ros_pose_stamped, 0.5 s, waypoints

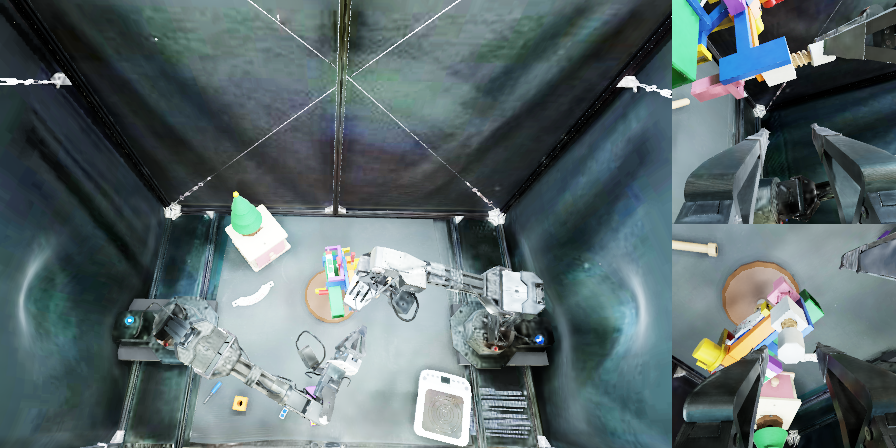R 49 -58 311, -4 9 -100, -83 56 8, 36. L -35 -63 258, 91 -41 -5, -7 -26 96, 32. Camera -217 19 1256, 44 -1 -90, 1 -100 2
right_pose: {position: {x: 0.0487, y: -0.0579, z: 0.3105}, orientation: {x: -0.468, y: 0.883, z: 0.049, w: 0.003}}
right_gripper: {position: 0.0355}
left_pose: {position: {x: -0.0351, y: -0.0634, z: 0.2579}, orientation: {x: 0.656, y: 0.308, z: 0.450, w: 0.522}}
left_gripper: {position: 0.0320}

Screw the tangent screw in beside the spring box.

right_pose: {position: {x: 0.0477, y: -0.0589, z: 0.3035}, orientation: {x: -0.468, y: 0.883, z: 0.045, w: 0.001}}
right_gripper: {position: 0.0293}
left_pose: {position: {x: -0.0350, y: -0.0634, z: 0.2580}, orientation: {x: 0.655, y: 0.309, z: 0.449, w: 0.523}}
left_gripper: {position: 0.0324}
